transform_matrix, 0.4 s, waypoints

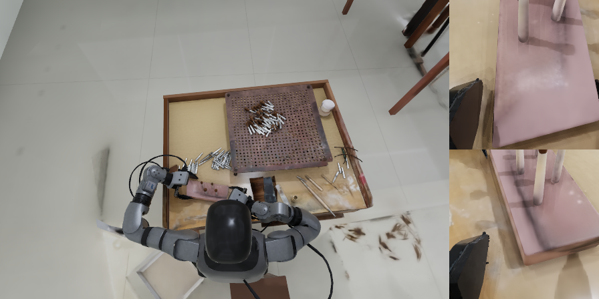R 184 21 31, 39 78 -49, 90 -44 2, 80. L 227 155 22, -14 -78 -61, -99 16 1, 80. Camera -31 12 951, 42 2 -91, 1 -100 -1
right matrix: 0.206 0.896 0.394 0.184 0.446 -0.444 0.777 0.021 0.871 0.015 -0.491 0.031; gripper: 0.080
left matrix: -0.091 -0.987 -0.135 0.227 -0.603 0.163 -0.781 0.155 0.793 0.010 -0.610 0.022; gripper: 0.080

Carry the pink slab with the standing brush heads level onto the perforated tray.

right matrix: 0.271 0.866 0.420 0.202 0.459 -0.500 0.735 0.017 0.846 -0.007 -0.533 0.015; gripper: 0.079
left matrix: -0.089 -0.986 -0.141 0.227 -0.606 0.166 -0.778 0.148 0.790 0.016 -0.613 0.017; gripper: 0.078
